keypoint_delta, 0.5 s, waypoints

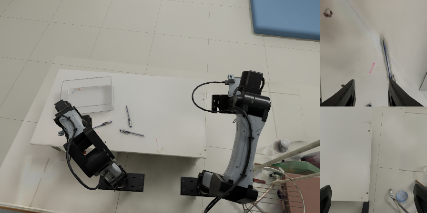R 269 681 366, 2 88 48, 100 -1 -3, 98. L -335 922 345, 6 99 15, -16 -14 98, 41. Camera 1258, 1 89 46, 100 -1 0

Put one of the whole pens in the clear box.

R500500500500500500500500500 L515518548474511465497496470
